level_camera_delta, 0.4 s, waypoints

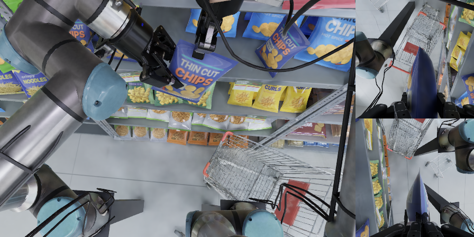R 40 419 270, -17 97 -16, -15 -19 -97, 3. L 2 502 264, 65 73 -22, 14 17 98, 45. Camera 840, 0 95 31, 100 0 0

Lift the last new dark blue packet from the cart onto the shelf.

R509508497502503515539 L500502500500500501461
